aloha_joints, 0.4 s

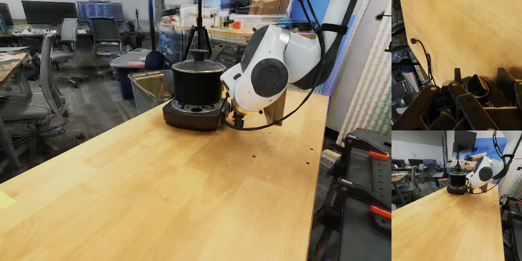R joints -8 33 16 -132 -111 120 78, 548 -78 49, 48 -70 -52, -17 51 -84, 49. Camera 245 587 331, 52 -73 -45, -81 -59 1
[-0.146, 0.575, 0.284, -2.310, -1.933, 2.094, 1.365, 0.56]

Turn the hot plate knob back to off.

[-0.232, 0.528, 0.295, -2.303, -1.910, 2.290, 1.317, 0.56]
